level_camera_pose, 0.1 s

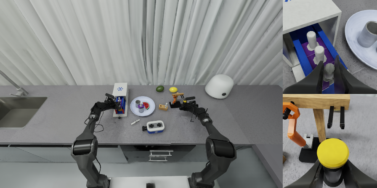R 333 729 558, -15 59 80, 98 0 19, 22. L -206 706 558, 37 65 66, 88 -1 -48, 13. Camera 822, -2 73 68, 100 2 0
R583682390485559580598500519022 L448677390537565566588499452013

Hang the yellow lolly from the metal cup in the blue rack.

R583682390485559580598500519000 L448677390537565566588499452000
